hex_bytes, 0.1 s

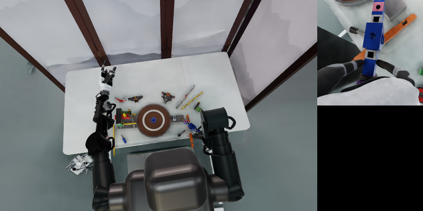R 219 1176 287, -58 81 3, 46 30 84, 20, tips -29 132 183, -35 169 191, -34 130 137, -57 133 135, -75 133 133. L -290 953 616, 37 -71 60, -58 32 74, 92, tips 55 103 187, 57 208 184, 48 129 136, 70 130 131, 89 132 128. Camera 1244, -1 93 36, 100 2 0

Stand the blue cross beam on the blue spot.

8447F18148497E1785FFF800800800800800800800800800800800800800800800800800800800800800000800800800800800800800800800800800800800800800
